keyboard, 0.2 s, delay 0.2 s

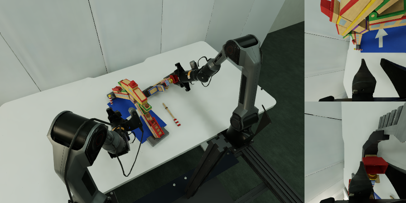R 130 734 769, -54 64 55, 42 76 -49, 52. L -146 674 458, -17 49 85, 41 83 -39, 45. Camera 804, 0 78 63, 100 0 0

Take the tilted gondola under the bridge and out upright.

R> d24 r15 w3 k8 e7 l6 x40
